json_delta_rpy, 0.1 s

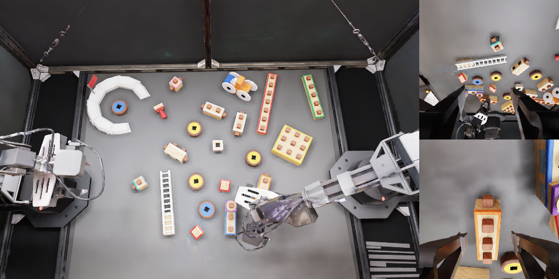R -28 -148 38, 25 -8 -97, 33 94 1, 56. L -4 290 242, -2 -44 -90, 100 -2 -1, 55. Camera -146 0 925, 31 0 -95, -3 -100 -1

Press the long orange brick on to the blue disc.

{"right": {"position": {"x": 0.2, "y": -0.1, "z": -1.6}}, "left": {"grip": 1.00}}
